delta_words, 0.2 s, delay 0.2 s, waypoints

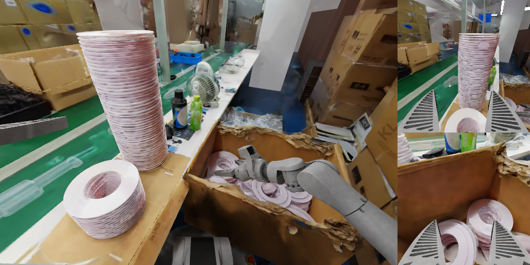R 143 586 521, -43 65 63, 83 1 55, 119. L -304 158 238, 1 36 93, 100 -2 0, 119. Base. Camera 543, 1 59 81, 100 -2 0

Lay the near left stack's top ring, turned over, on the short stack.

R left 18 down 65 near 10 tipnear 12 cw 1 tipright 4 L right 0 close 1 B500500500
